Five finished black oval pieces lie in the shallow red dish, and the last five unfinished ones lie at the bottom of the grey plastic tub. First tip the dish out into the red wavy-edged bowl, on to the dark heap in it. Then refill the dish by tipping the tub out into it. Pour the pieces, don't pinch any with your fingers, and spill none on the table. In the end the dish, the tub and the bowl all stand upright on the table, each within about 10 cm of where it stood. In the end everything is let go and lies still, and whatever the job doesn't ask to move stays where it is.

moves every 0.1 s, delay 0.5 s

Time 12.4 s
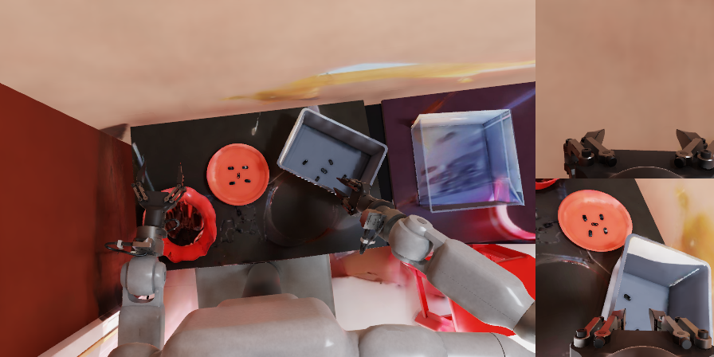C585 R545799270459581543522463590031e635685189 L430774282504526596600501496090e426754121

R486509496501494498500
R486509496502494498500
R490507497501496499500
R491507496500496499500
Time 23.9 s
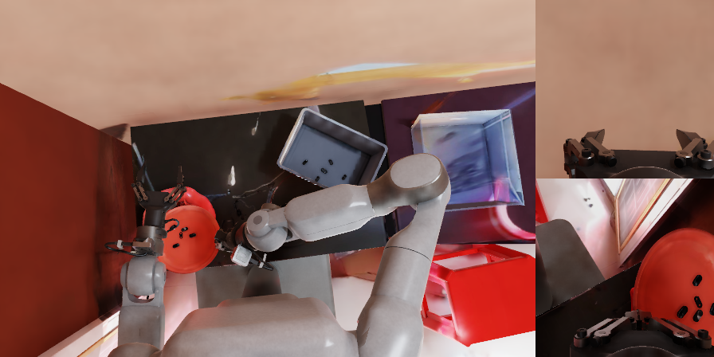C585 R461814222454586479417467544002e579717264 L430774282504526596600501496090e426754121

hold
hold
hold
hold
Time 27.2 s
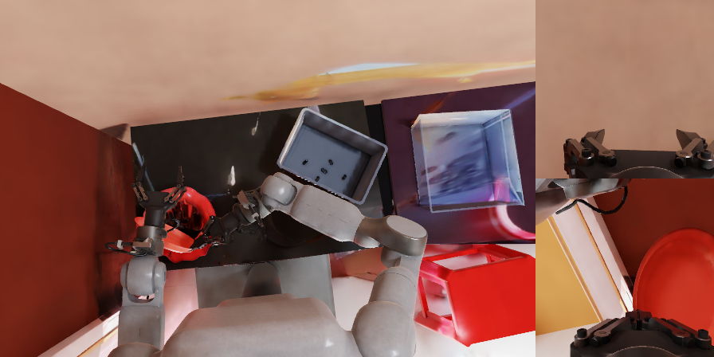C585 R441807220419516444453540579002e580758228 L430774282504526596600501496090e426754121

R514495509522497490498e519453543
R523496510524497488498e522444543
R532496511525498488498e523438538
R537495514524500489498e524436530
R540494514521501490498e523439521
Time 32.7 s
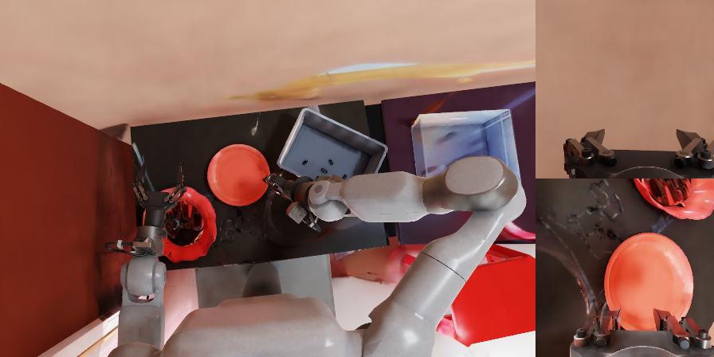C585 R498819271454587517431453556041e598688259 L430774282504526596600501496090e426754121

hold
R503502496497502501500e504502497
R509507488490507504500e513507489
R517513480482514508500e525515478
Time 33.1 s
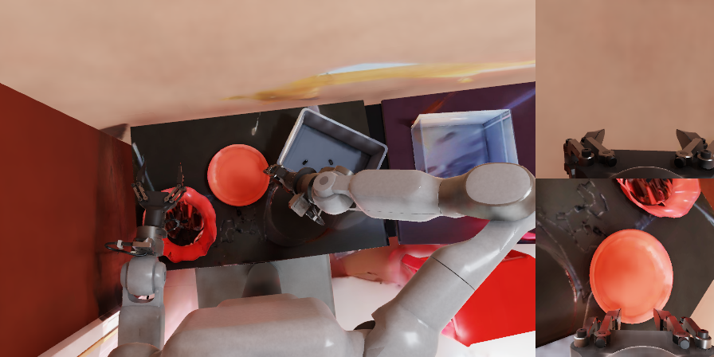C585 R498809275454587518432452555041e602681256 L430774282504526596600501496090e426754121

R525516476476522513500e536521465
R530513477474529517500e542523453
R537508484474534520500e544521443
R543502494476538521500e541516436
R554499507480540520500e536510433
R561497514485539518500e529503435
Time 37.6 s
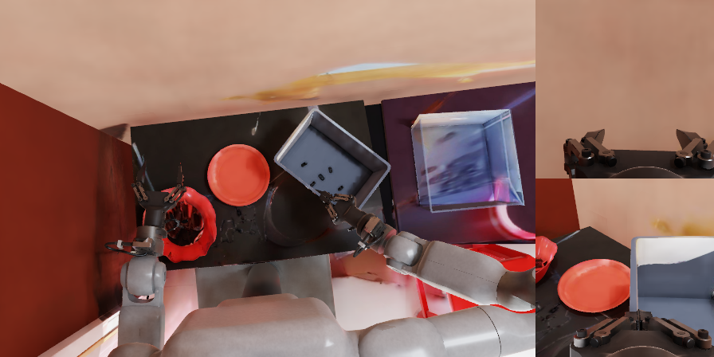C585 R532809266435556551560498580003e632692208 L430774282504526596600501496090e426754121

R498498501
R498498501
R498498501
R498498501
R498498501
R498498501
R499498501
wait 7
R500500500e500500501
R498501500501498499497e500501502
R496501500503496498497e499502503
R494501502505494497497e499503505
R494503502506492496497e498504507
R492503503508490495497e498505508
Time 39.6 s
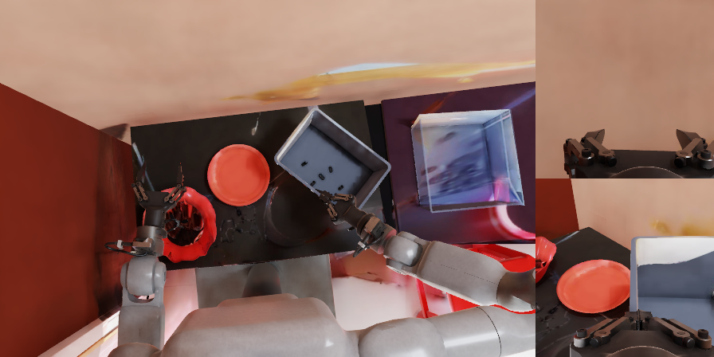C585 R532809266435556551560497580003e632692208 L430774282504526596600501496090e426754121

R490504504509488495497e497506509
R489504505510487494497e497507510
R488505505512486493497e497508510
R487504506514485493497e496509510
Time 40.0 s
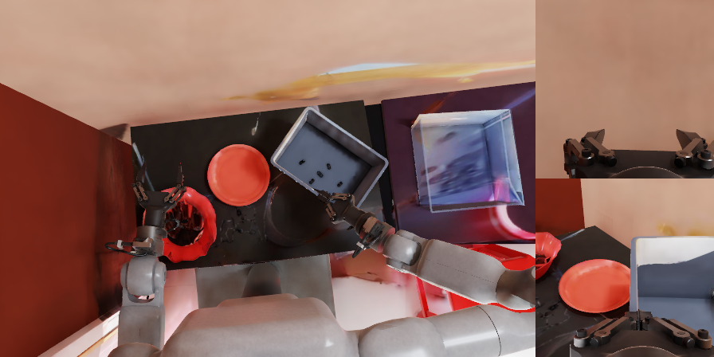C585 R530809266433555550554491583003e632693209 L430774282504526596600501496090e426754121

R486505507515484492497e496511511
R485506508516484492497e495512511
R483505509517484492497e494513512
R483505510518484492497e494514512
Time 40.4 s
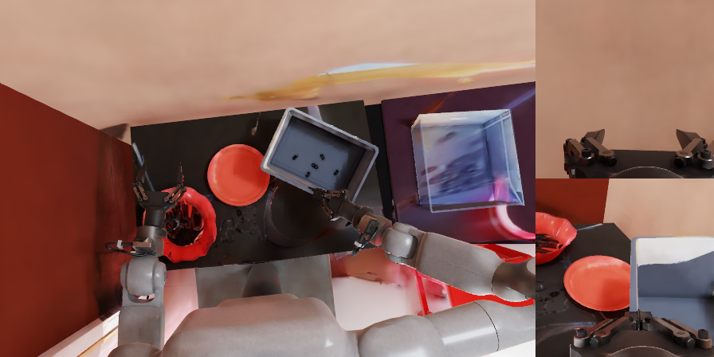C585 R526810268429554545537475589003e631695212 L430774282504526596600501496090e426754121

R482505511519483492497e494515511
R482505513520483492497e493517510
R481505513521484493497e493518510
R481504514521485493497e492519509
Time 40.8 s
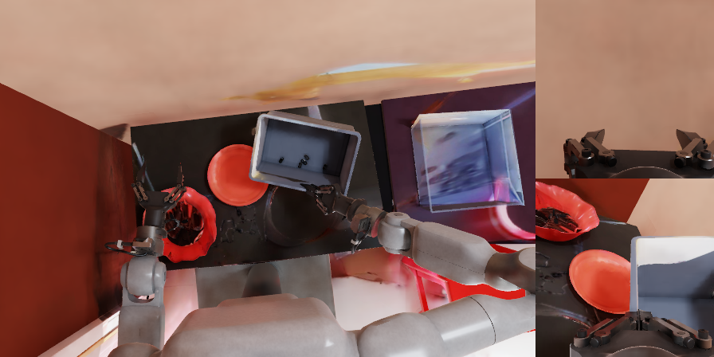C585 R521811270425553540512451587003e630699216 L430774282504526596600501496090e426754121

R480504514522485493497e492519508
R479503516523486494497e491520507
R479502515523487494497e491521506
R480501515522487494497e491521504
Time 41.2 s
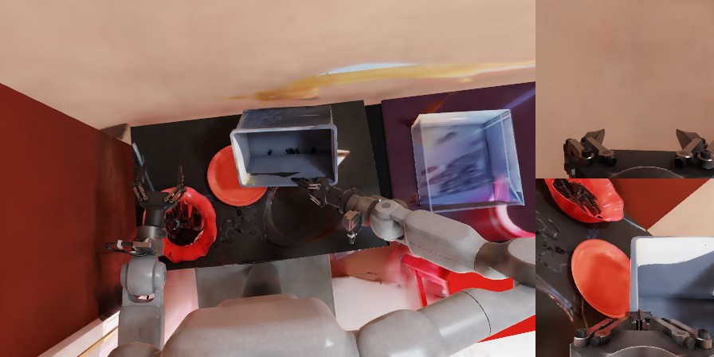C585 R514813274422552535484429569003e627704220 L430774282504526596600501496090e426754121

R480500515522488495497e491521502
R481500517522489495497e491522502
R481499515521490496497e491522501
R482499514521491496497e491521500
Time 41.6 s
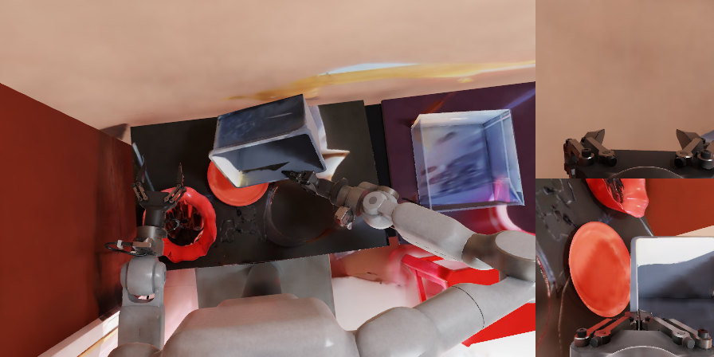C585 R507815280420549534463414536003e624712222 L430774282504526596600501496090e426754121

R484499513520492497497e491521499
R484499511519492497497e491520498
R486499511518493497497e491519497
R487499510516494497497e491518496
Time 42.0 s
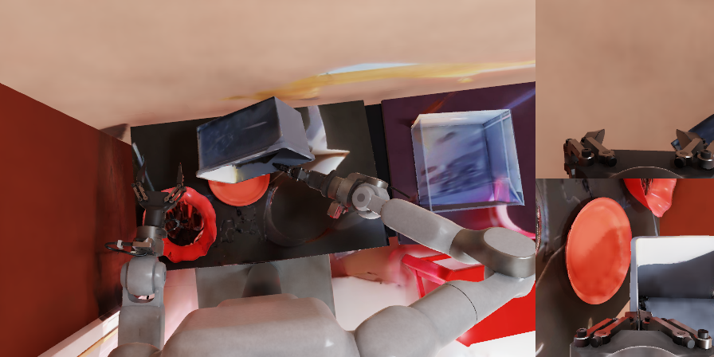C585 R500815285418545535451413500003e621719223 L430774282504526596600501496090e426754121

R489500509515494497497e492517495
R490500508514495498497e492516495
R491500506513496498497e493514495
R492500505511496498497e494513495
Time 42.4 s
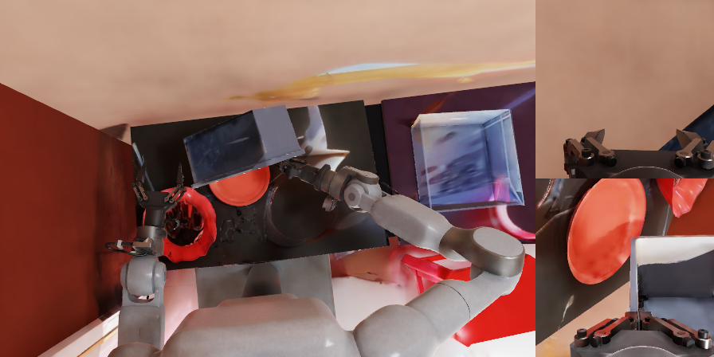C585 R495815290416541536448421468003e618727222 L430774282504526596600501496090e426754121

R493501504509497499497e494511496
R495500504508498499497e495509496
R495500501506498499497e496507497
R496499502504499500497e497506498
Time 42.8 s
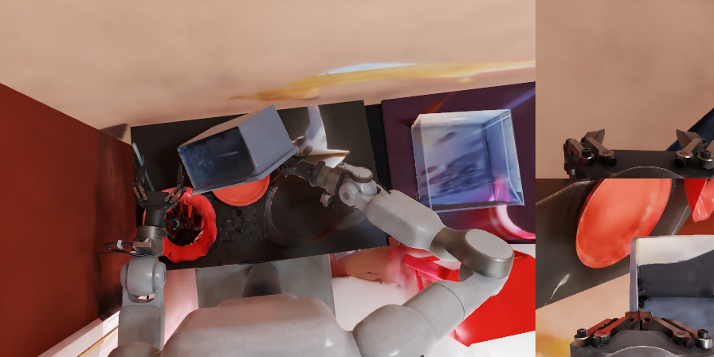C585 R492816294415538537447434447003e615732221 L430774282504526596600501496090e426754121

R497499502e497504499
R497498501e498503499
R497498500
R497498499
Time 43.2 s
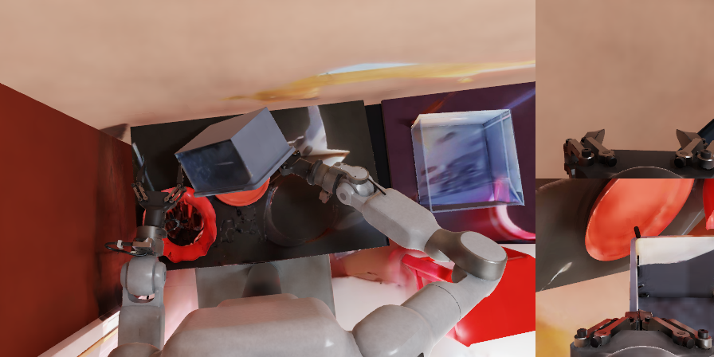C585 R490817295415536538447443437003e613736219 L430774282504526596600501496090e426754121

R497499499
R497498499
R497498499
R497498499
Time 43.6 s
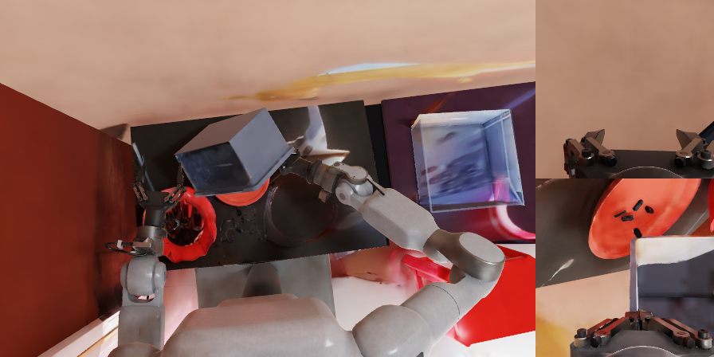C585 R490817296415536538447445435003e613737219 L430774282504526596600501496090e426754121

R497498499
R497498499
R498498500
hold
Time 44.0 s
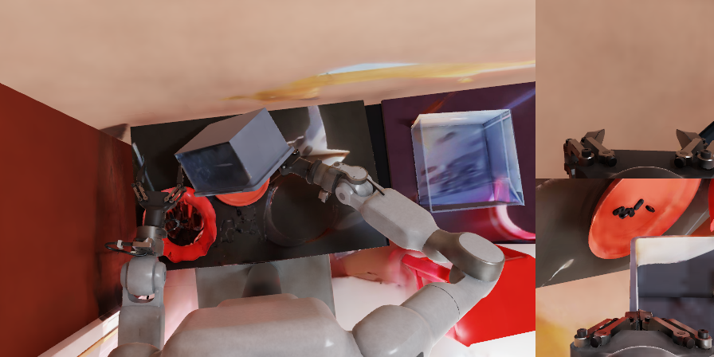C585 R490817296415536538447445435003e613737218 L430774282504526596600501496090e426754121

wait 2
R500499500e500500500
R501499499499501501497e501499499
R502500497496502502497e502498499
R503501495494502502497e503496499
R505502493492503502497e505495499
R506501492490504503497e506493498
R507501491488505504497e506492498
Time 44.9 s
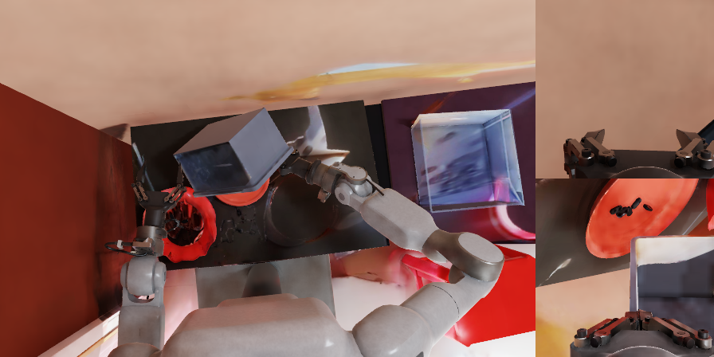C585 R489817295415535539448444435003e613737218 L430774282504526596600501496090e426754121

R509502489486505505497e507492498
R510503487485505505497e508491497
R510502486484506506497e508490497
R510502484482507506497e509489497
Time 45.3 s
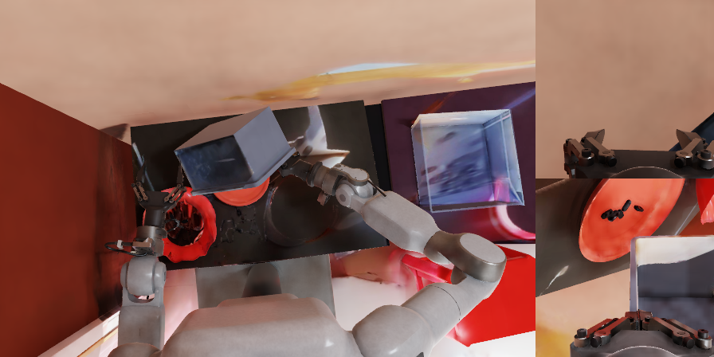C585 R490817294415535539448436443003e614736218 L430774282504526596600501496090e426754121

R510502483480507507497e509488496
R512501483479508507497e509487496
R513501483479509508497e510486496
R513501481479509508497e510486495
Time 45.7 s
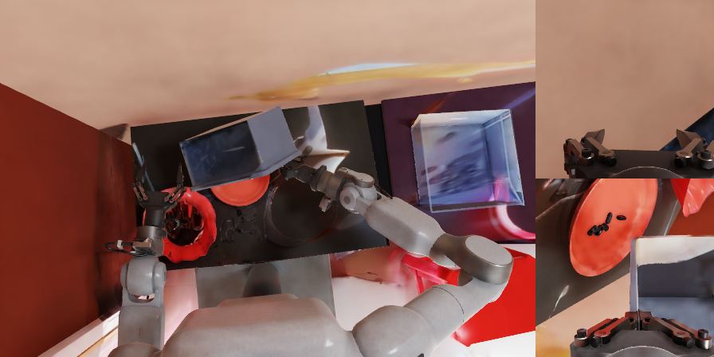C585 R493817291416536539449423462003e616733217 L430774282504526596600501496090e426754121

R512500480478509508497e509485495
R513498480477510509497e510484495
R514499480477511509497e509484495
R515498482477512510497e509484495
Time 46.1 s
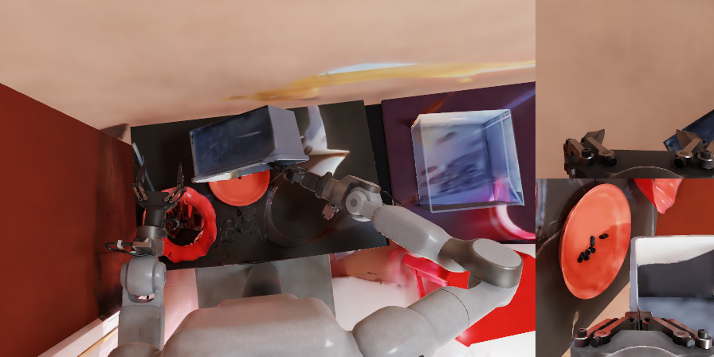C585 R497817285416538539456411493003e619729216 L430774282504526596600501496090e426754121

R514497483477512510497e509484495
R515496484477512510497e508484494
R515496485478513510497e508483494
R516497485478514510497e508484494
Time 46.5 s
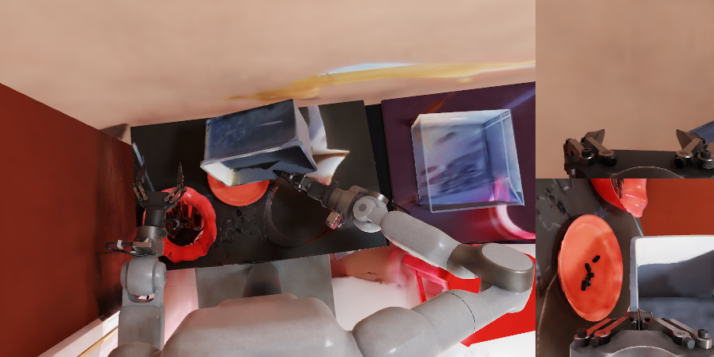C585 R502817279417540540470409529003e623724214 L430774282504526596600501496090e426754121

R517496485479514510497e507484494
R518496487480514510497e507483494
R518497488481514510497e506484494
R518497490482514509497e506485495
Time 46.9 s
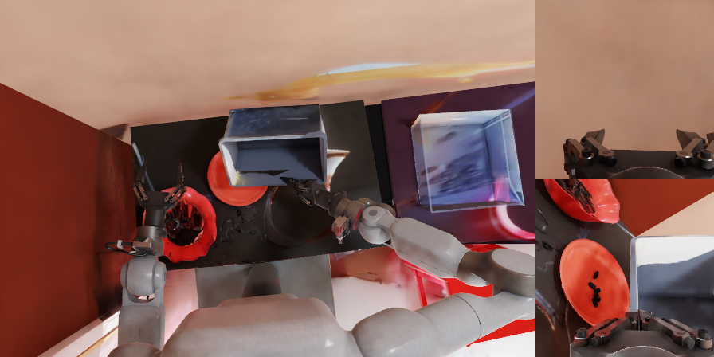C585 R508815274419542542492422562003e626718212 L430774282504526596600501496090e426754121

R519497492483515509497e505485495
R519498492484514508497e505485495
R519498493485514508497e504486495
R518498493486513507497e504487495
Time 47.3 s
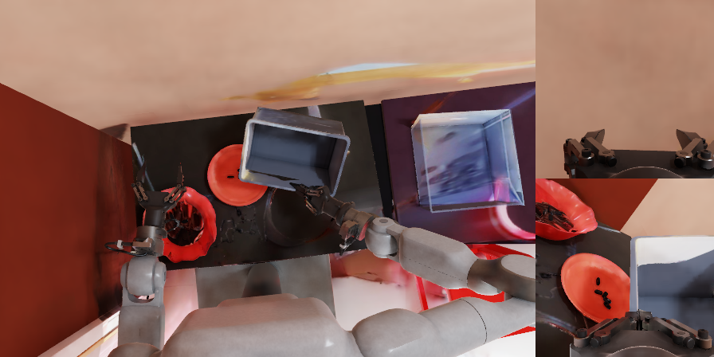C585 R515815270423544547518445581003e628712210 L430774282504526596600501496090e426754121

R518499493488513506497e504488495
R516499494490512506497e503489496
R515500494491511505497e502490496
R514500495492509505497e502491496
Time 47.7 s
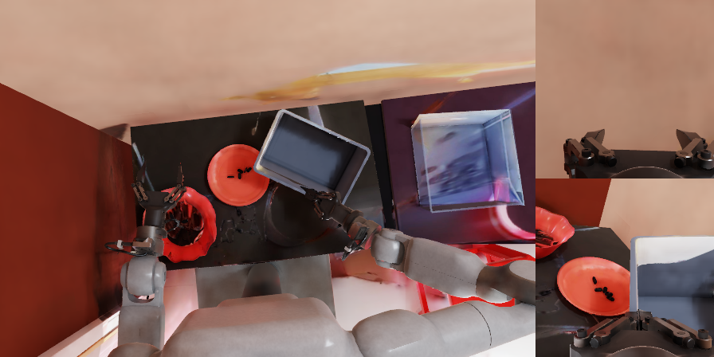C585 R523815268429547552542469585003e630707208 L430774282504526596600501496090e426754121

R512499496493508504497e502492497
R510500495495506503497e502493497
R506498497497504502497e501495498
R504498498498502502497e501496499
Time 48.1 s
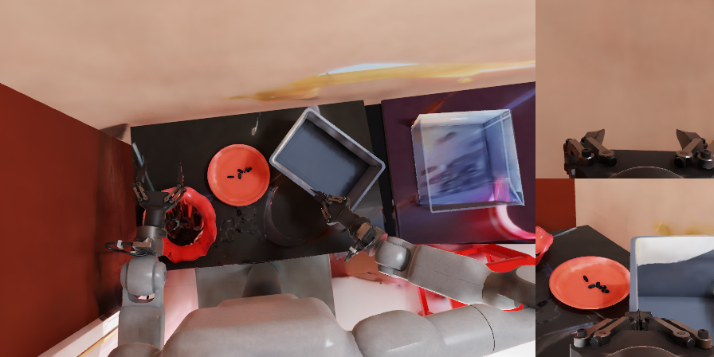C585 R530815266436551557560488579003e632703207 L430774282504526596600501496090e426754121

R501497499e501497499
R500497500
R500497500
R500498499
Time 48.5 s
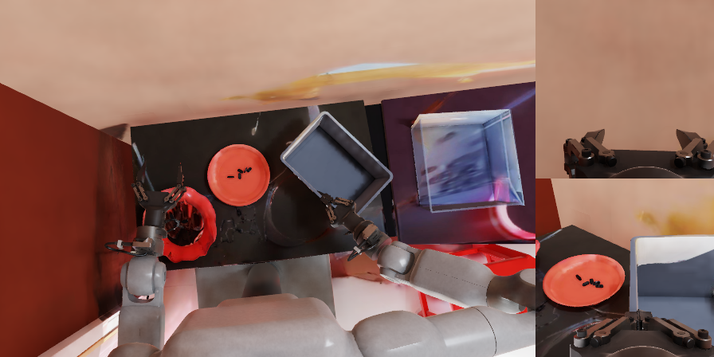C585 R535816265440554559569498572003e632701206 L430774282504526596600501496090e426754121

R500498499
R500497500
R500497500
R500497500
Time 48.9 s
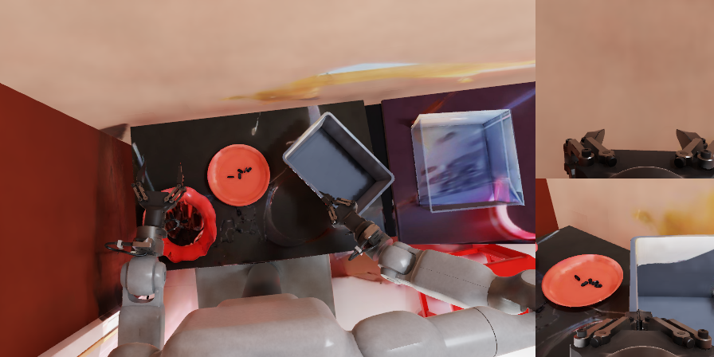C585 R535816265440555559570499571003e632700205 L430774282504526596600501496090e426754121

R499497500
R499497500
hold
hold
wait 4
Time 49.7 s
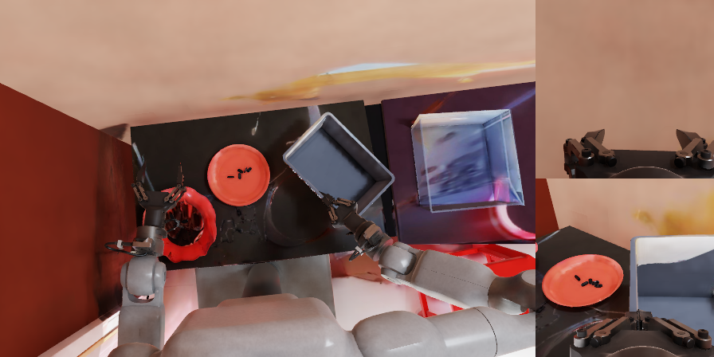C585 R535816265440554559570499572003e632700205 L430774282504526596600501496090e426754121

hold
R501504503500495499497
R502507506501489498497
R506509512502488497497
R507510513501489498497
R506510511500491498497
R504510511501493498497
R502508509501495499497
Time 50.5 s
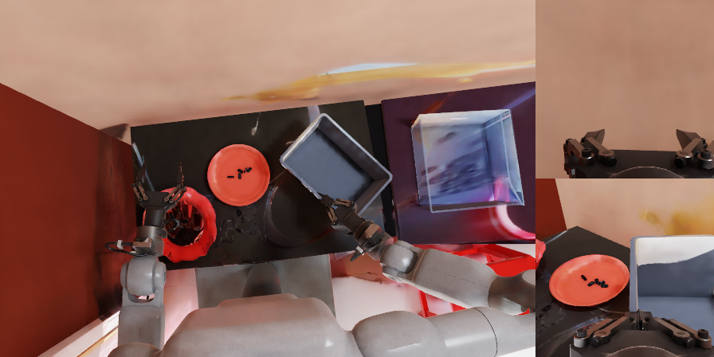C585 R534816264436554555565500576003e632700205 L430774282504526596600501496090e426754121

R501508506500496500497
R500504504500498500527
R500501504501500500527
R500501502500500500522
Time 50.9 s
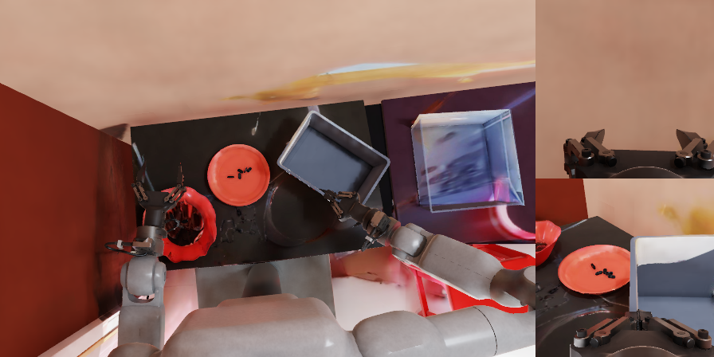C585 R536820267430556545553498585003e632700206 L430774282504526596600501496090e426754121

R500503499499500500507
R501503500
R501503500
R501503500
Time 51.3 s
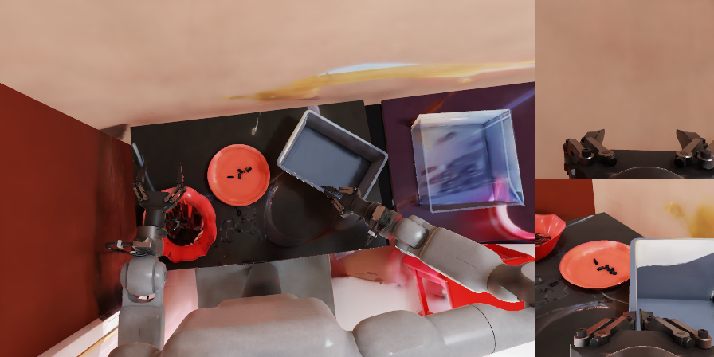C585 R537822269428556542549497587015e631702208 L430774282504526596600501496090e426754121

R501503499
R501494499
R501485499
R502473499500500499512
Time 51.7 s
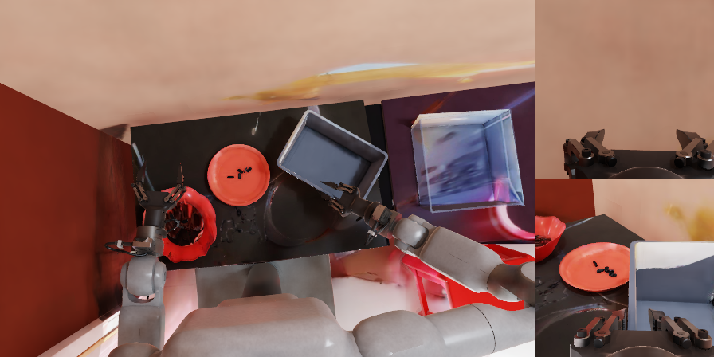C585 R536822269428555542548497587029e632702207 L430774282504526596600501496090e426754121

R503466499500500499512
R503462500500501499509
R503462500
R502478500
R503493500
R503502499
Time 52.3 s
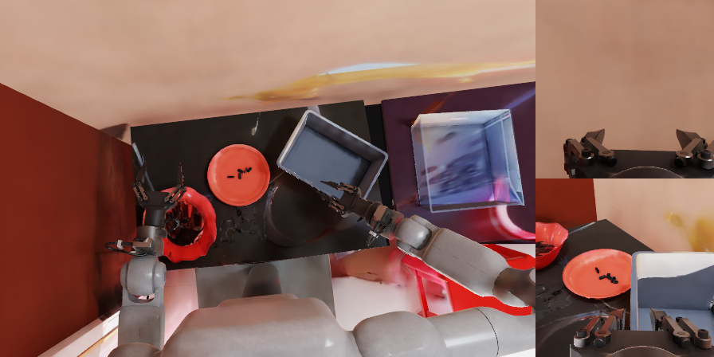C585 R536814269428555541548497588036e633697205 L430774282504526596600501496090e426754121

R502502499
R502502499
R502502499
R502502499
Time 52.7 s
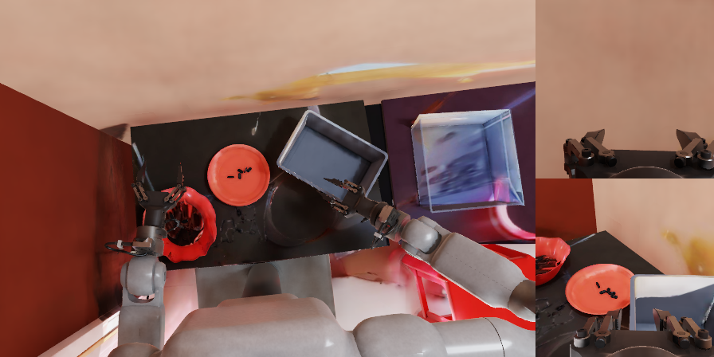C585 R536802269428555542549497587041e634688200 L430774282504526596600501496090e426754121

R502502499
R501502499
hold
hold
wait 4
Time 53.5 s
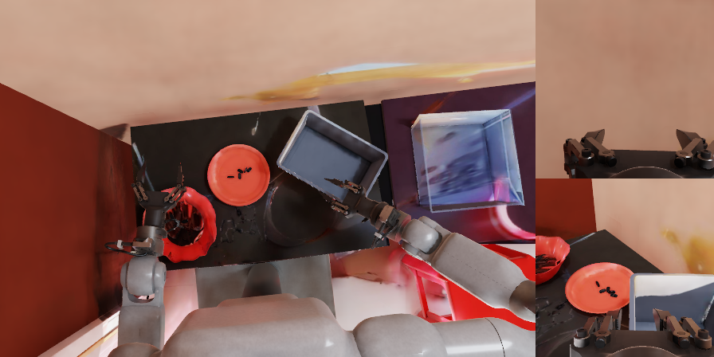C585 R536802269428556542549497587041e634687200 L430774282504526596600501496090e426754121

hold
hold
hold
hold
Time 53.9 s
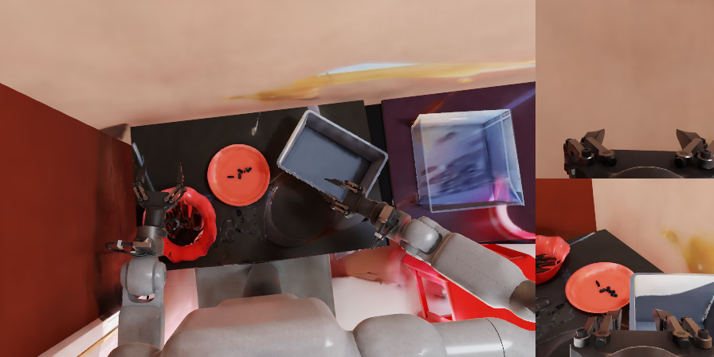C585 R536803269428556542549497587041e634687200 L430774282504526596600501496090e426754121

hold
hold
hold
hold
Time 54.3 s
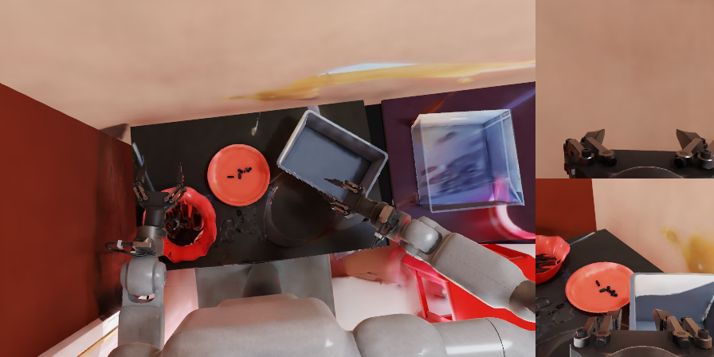C585 R536803269429556542549497587041e634687200 L430774282504526596600501496090e426754121

done
